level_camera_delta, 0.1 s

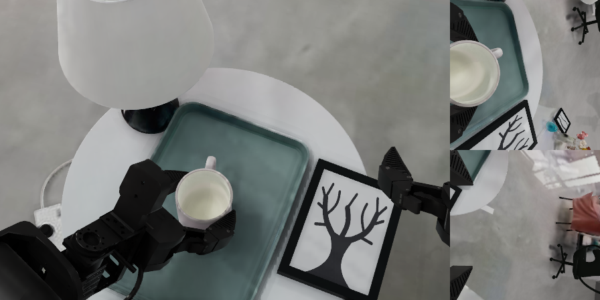R 260 634 300, -3 59 81, 100 -2 5, 108. L -24 781 288, 51 64 57, 74 0 -67, 83. Camera 849, 0 91 42, 100 0 0

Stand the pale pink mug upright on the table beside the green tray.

L499481500500500500460
